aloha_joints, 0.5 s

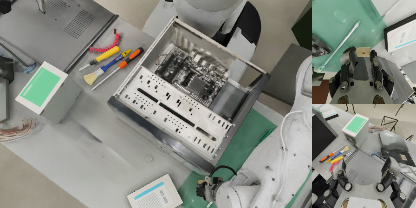R joints -108 -63 134 -113 -30 -51 58, 350 -404 202, 74 45 -51, 51 -86 -2, 112. L joints 33 -61 -45 -49 19 38 -76, 505 308 56, 1 -16 -99, 55 -82 14, 38. Camera 539 153 862, -22 -13 -97, -50 86 0
[0.583, -1.061, -0.794, -0.862, 0.340, 0.665, -1.328, 0.32, -1.885, -1.101, 2.337, -1.969, -0.530, -0.897, 1.010, 0.93]

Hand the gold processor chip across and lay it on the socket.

[0.630, -0.892, -0.853, -1.026, 0.107, 0.468, -1.335, 0.26, -1.943, -1.068, 2.225, -2.009, -0.601, -0.980, 0.793, 0.73]
